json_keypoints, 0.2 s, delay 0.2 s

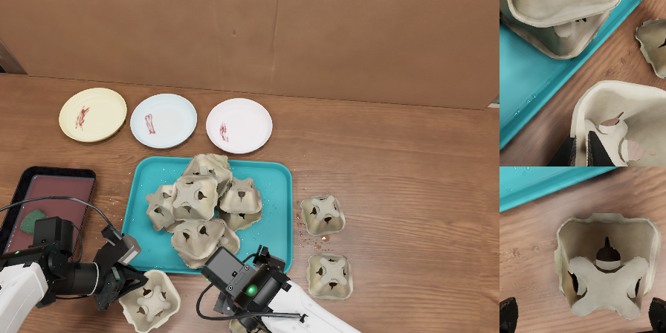R 143 -52 81, 4 6 -100, -29 -96 -7, 85. L 179 175 87, 17 -70 -69, -69 -58 42, 8. Camera 51 -42 847, 47 2 -88, 7 -100 2
{"right": {"points": [138.5, -59.0, 200.4, 158.5, -1.8, 84.3, 128.5, -102.2, 77.2]}, "left": {"points": [158.6, 259.3, 170.6, 169.3, 167.0, 93.4, 188.6, 183.2, 81.6]}}

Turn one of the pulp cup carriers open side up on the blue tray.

{"right": {"points": [133.5, -67.6, 160.6, 151.0, -14.6, 41.8, 120.1, -116.1, 39.4]}, "left": {"points": [158.3, 255.4, 136.1, 167.3, 163.2, 59.1, 180.9, 174.5, 49.7]}}
